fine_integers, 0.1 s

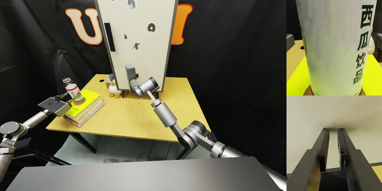R 758 91 302, 95 28 -17, -16 -5 -98, 9. L 661 476 204, 91 -41 0, -41 -91 0, 91. Base. Head -2 42. Camera 142 -3 634, 74 -2 -67, -4 -100 -1
75775,9053,30169,-14751,11015,-9308,939,66116,47562,20359,19876,-4302,19897,9093,0,0,0,-336,7310

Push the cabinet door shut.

75421,8840,30368,-14724,11008,-9332,4932,65740,47548,20306,19881,-4326,19869,9200,8,6,3,-338,7312
